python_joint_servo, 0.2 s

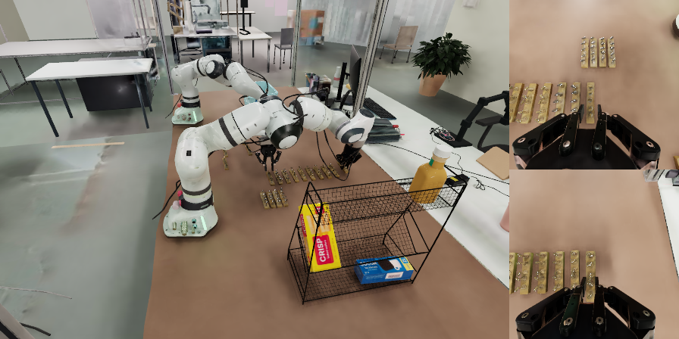R joints -4 62 26 -62 -9 125 -74, 764 -311 49, 1 24 -97, 100 -5 0, 22. L joints -44 70 -34 -58 27 140 22, 364 -257 56, -2 -39 -92, -100 2 1, 34. Camera 41 -1402 865, 17 81 -57, 98 -21 0
right.servo_j([-0.064, 1.081, 0.449, -1.085, -0.160, 2.189, -1.293])
right.gripper.move(0.022)
left.servo_j([-0.771, 1.216, -0.592, -1.008, 0.473, 2.435, 0.375])
left.gripper.move(0.034)

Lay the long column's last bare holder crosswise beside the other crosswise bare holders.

right.servo_j([-0.058, 1.100, 0.458, -1.038, -0.153, 2.150, -1.320])
right.gripper.move(0.000)
left.servo_j([-0.786, 1.231, -0.577, -0.979, 0.475, 2.432, 0.376])
